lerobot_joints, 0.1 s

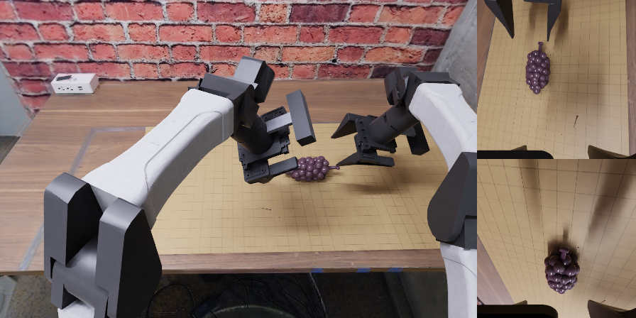R joints -5 142 138 -71 -20 84, 537 -204 115, 28 32 -91, -96 0 -29, 74. L joints -28 121 118 -56 18 57, 443 -7 170, 28 -51 -81, -96 -8 -28, 74. Camera 7 45 641, 69 -1 -72, -2 -100 -1
{"right_j1.pos": -5.5, "right_j2.pos": 142.2, "right_j3.pos": 138.3, "right_j4.pos": -71.0, "right_j5.pos": -20.1, "right_j6.pos": 84.2, "right_grip.pos": 100, "left_j1.pos": -27.8, "left_j2.pos": 121.5, "left_j3.pos": 118.1, "left_j4.pos": -55.6, "left_j5.pos": 18.2, "left_j6.pos": 56.7, "left_grip.pos": 100}

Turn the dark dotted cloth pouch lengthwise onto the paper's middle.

{"right_j1.pos": -5.5, "right_j2.pos": 142.8, "right_j3.pos": 139.1, "right_j4.pos": -71.4, "right_j5.pos": -20.5, "right_j6.pos": 84.5, "right_grip.pos": 100, "left_j1.pos": -27.8, "left_j2.pos": 121.5, "left_j3.pos": 118.1, "left_j4.pos": -55.6, "left_j5.pos": 18.2, "left_j6.pos": 56.7, "left_grip.pos": 100}
